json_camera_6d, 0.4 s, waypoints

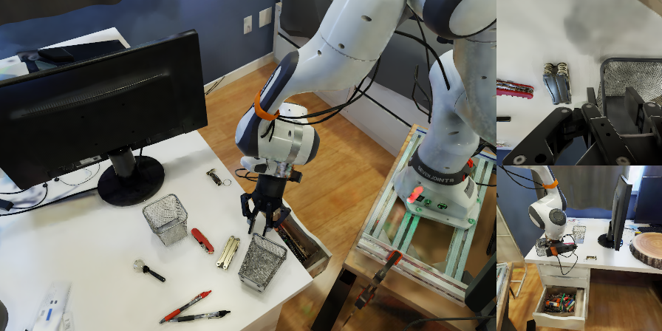R 26 177 908, -24 94 24, 91 30 -28, 35. Camera 877, 0 -63 -77
{"arm": {"position": [0.026, 0.177, 0.908], "rotation": [0.336, -0.152, 0.929, 0.911, 0.303, -0.280], "gripper": 0.035}}

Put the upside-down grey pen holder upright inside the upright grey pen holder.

{"arm": {"position": [0.016, 0.206, 0.920], "rotation": [0.333, -0.178, 0.926, 0.912, 0.312, -0.268], "gripper": 0.036}}
